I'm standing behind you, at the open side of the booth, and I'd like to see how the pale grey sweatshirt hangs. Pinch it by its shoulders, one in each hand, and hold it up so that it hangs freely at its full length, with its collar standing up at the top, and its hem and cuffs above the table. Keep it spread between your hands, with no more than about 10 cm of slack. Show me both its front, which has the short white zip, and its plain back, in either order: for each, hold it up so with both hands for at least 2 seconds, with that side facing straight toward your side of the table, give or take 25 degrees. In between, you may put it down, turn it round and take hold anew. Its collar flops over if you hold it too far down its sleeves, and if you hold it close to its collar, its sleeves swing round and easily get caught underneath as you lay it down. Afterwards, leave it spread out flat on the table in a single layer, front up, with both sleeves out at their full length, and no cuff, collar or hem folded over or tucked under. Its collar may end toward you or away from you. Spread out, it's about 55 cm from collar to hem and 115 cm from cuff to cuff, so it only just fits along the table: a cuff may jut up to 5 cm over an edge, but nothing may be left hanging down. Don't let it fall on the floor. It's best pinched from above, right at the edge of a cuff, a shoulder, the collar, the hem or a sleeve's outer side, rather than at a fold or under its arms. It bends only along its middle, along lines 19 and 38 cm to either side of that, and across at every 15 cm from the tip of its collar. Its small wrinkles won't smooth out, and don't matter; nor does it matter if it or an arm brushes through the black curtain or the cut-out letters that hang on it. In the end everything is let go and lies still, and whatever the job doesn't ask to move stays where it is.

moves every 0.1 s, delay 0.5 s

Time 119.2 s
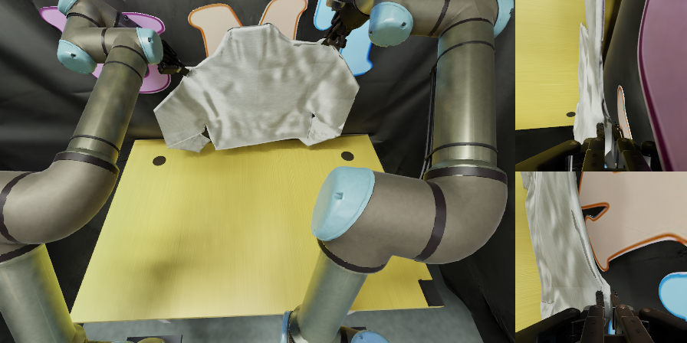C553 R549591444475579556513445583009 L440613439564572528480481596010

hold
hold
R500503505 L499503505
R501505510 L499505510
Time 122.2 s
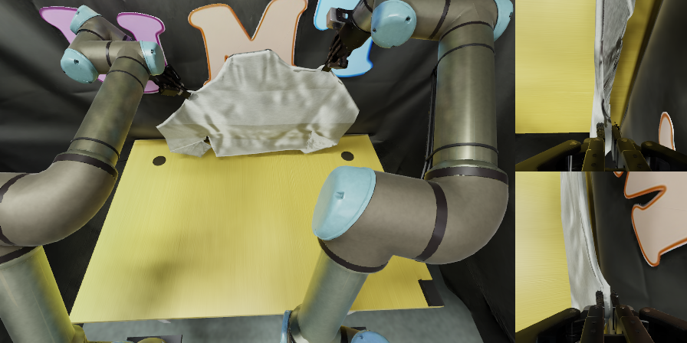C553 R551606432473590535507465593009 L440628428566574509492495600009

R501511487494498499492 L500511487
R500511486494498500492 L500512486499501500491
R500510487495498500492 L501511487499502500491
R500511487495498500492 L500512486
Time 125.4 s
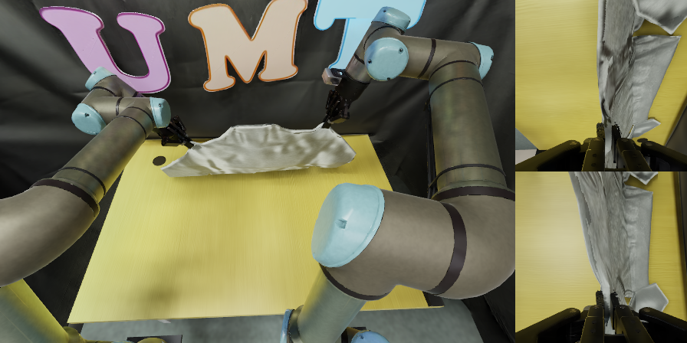C553 R552637399473596498493500600009 L441659398566575494508500600009

R501508486 L500510487
R501509486499499499492 L501509487500502501491
R501509486 L500510487500502500491
R500509486 L500509487500503500491
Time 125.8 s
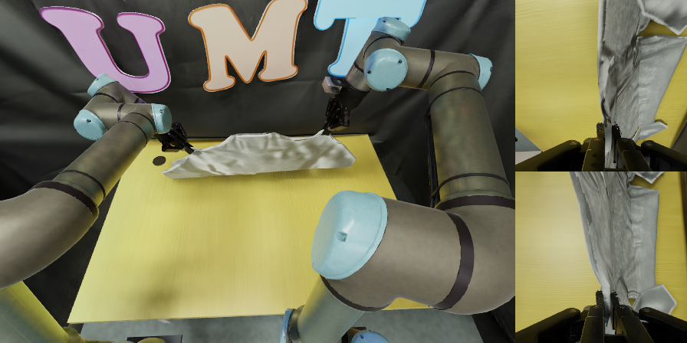C553 R552641395473596498492500600009 L441663395566575493510500599009

R500507488 L500509488
R500508488500499500492 L500508489499502501491
R501508488 L500510490499503501491
R500510487 L500511489500503501491
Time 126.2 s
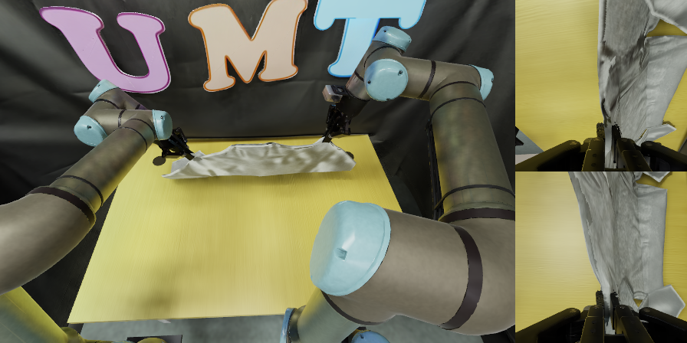C553 R552644390473596497491501600009 L441665390565575491513500599009

R501510487 L500511488500503501491
R500510487500499500492 L500511488
R501510487 L500510488500503501491
R500510487500498499492 L500511488500503501491
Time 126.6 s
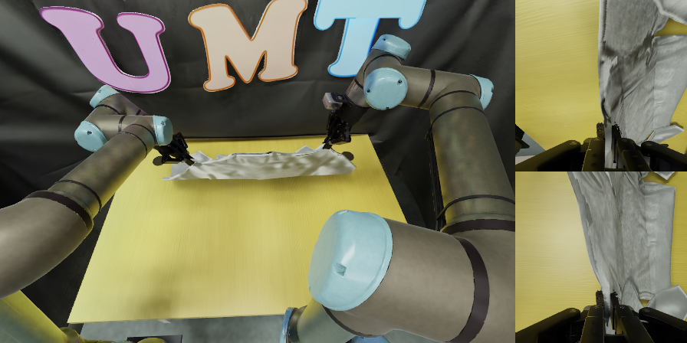C553 R552647385474596496490501600009 L442668386565576489516501599009

R501509489 L501509490500503501491
R500509489 L500510490500503501491
R500509489 L500510490
R500510487500499500492 L500511489500503501491
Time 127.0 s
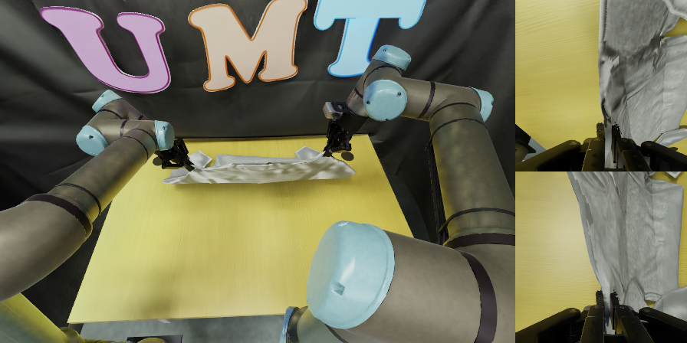C553 R553650381474596496489501599009 L442672383563576487519501598009

R501510487 L501511489500503501491
R501511487 L500511489500504501491
R500511487501499500492 L500511489500503501491
R500511488 L500511490500503501491
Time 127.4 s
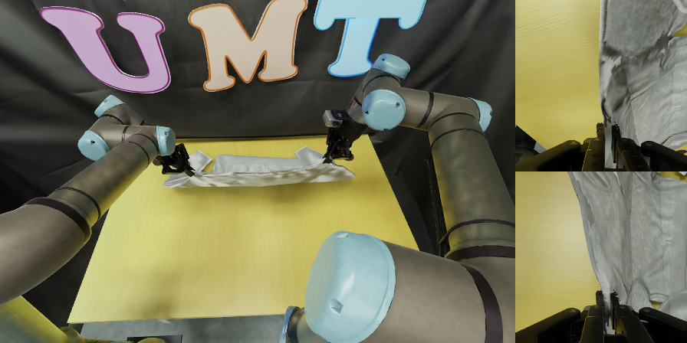C553 R553654376475597495488502599009 L442675379562577485522501598009

R500509489 L501510491
R500509490500499499492 L500510491501503501491
R500510489 L500510491501503501491
R500512488 L500511490501504502491
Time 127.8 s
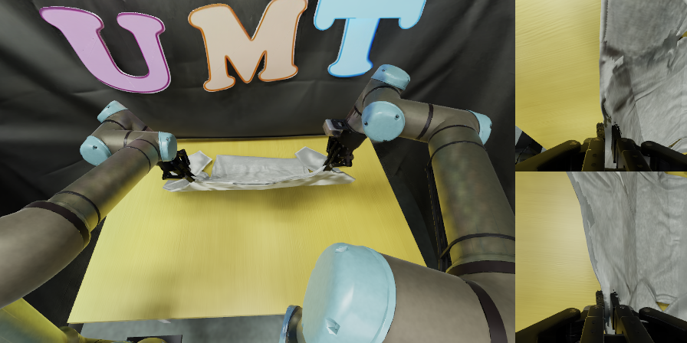C553 R553657372475597495487502599009 L442678375561578483526501597009

R500512488501499500492 L500511490500503502491
R501511488 L500511490501503502491
R501511488501498499492 L500511491501503501491
R501511488 L500511491501503501491
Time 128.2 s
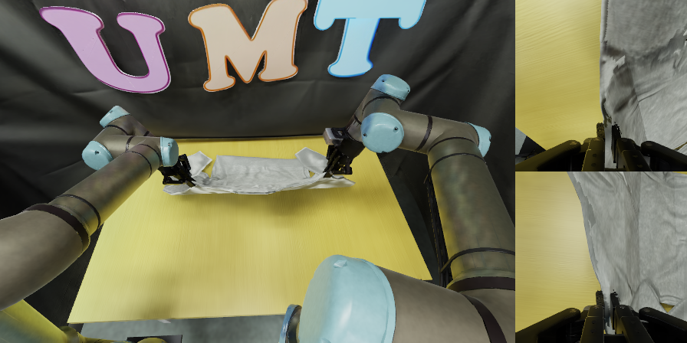C553 R553661367475597496486501599009 L442681372559579482529500596009

R500510490 L500510492500503501491
R500510490 L500509491500503502491
R500509489500499500492 L500509490500503502491
R501510487 L500509488501503502491
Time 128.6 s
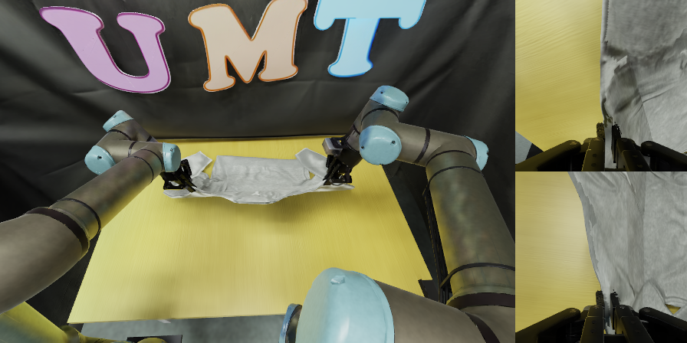C553 R553665363476597496485500599009 L442685369557580481532500595009

R501510487501498499492 L500510488501503501491
R501510487 L500509489501503501491
R500510487 L500510489500503502491
R500510487 L501509489500503502491
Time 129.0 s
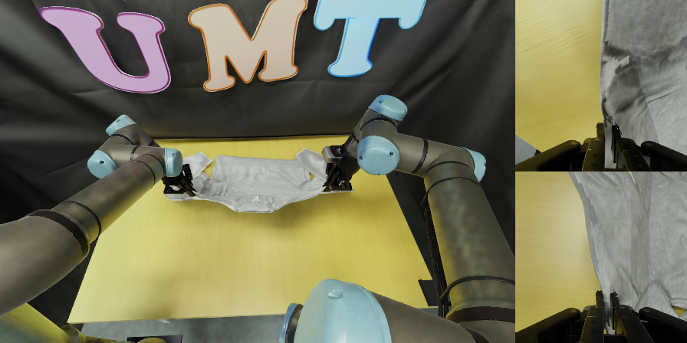C553 R553669359476597496484500599009 L442688366555581479536500593009

R500509488500499499492 L500508490500503502491
R501508488 L500507489
R500507487 L500507488501502502491
R500508486500499499492 L500508486501502502491
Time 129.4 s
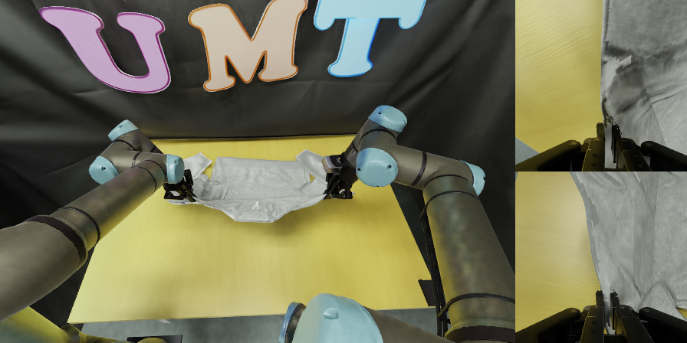C553 R554672354477597496482499598009 L442691362553582478539500592009

R500508486 L500507487501503502491
R501508486 L500507487
R501508485499499500492 L500507487500503502491
R501508485 L500508487500502502491
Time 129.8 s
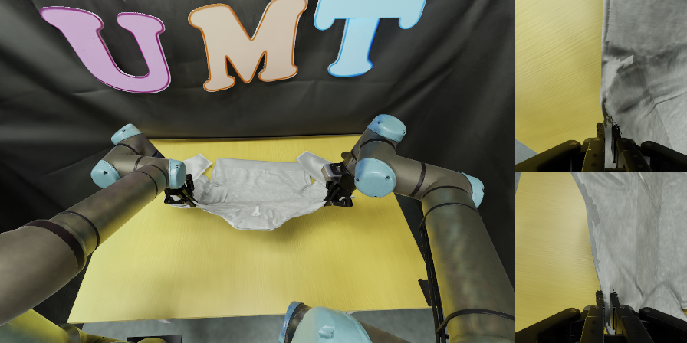C553 R554675350478597496481499598009 L443693359550583477542500591009

R500507487499499499492 L500507489500502502491
R500507487 L500507488500502502491
R500508487500499499492 L500507488500503502491
R501509486500498499492 L500507487500503502491
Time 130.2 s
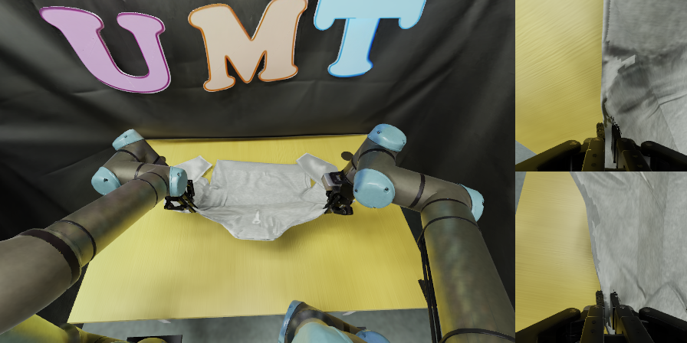C553 R554678345479598496480500598009 L443696354548585476544500590009

R501509486 L500507487501502502491
R501508486 L500507487501502502491
R500508486499499499492 L500508487500502503491
R500508486 L500508487500503502491
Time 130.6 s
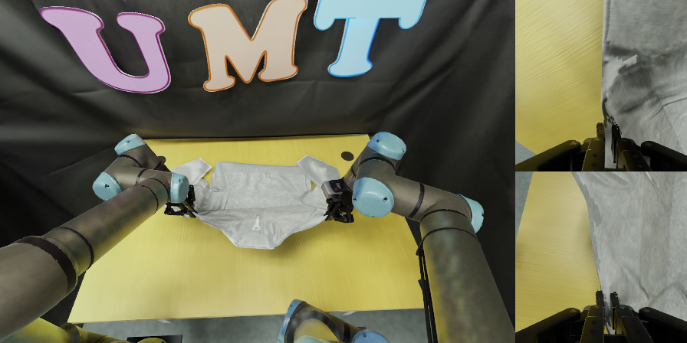C553 R554680340480598495479501598009 L443698351546586476546501589009

R500508488 L500507488500503502491
R501509488500499499492 L500507490501502502491
R501510489 L500508491501502503491
R501512488500499498492 L500509490502502503491
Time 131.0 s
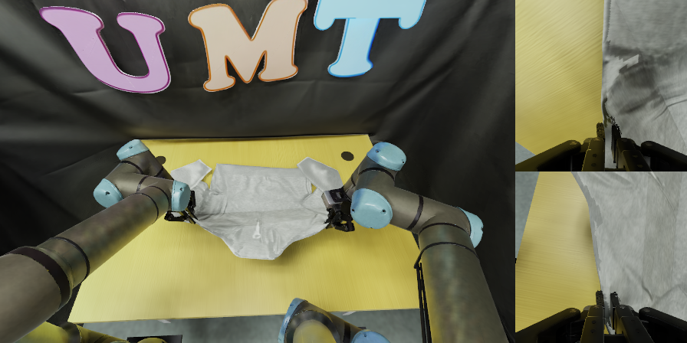C553 R554684334481598495477501597009 L443700346542587475549501587009

R500512489 L499509490502503503491
R501512489500499498492 L500509491502503503491
R501512489 L500510491501503503491
R501512488500498498492 L500510490501502503491
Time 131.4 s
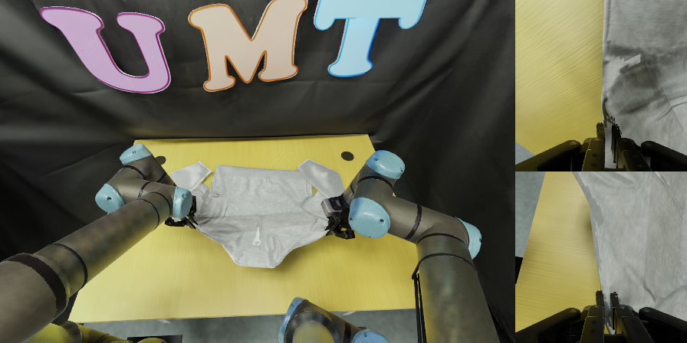C553 R555687330482598494476502597009 L444702342539588474552502586009

R500510490 L499508491501502503491
R500511491 L499508492502502503491
R500512491499499499492 L500509493503502503491
R501514490499499498492 L500510492503502504491
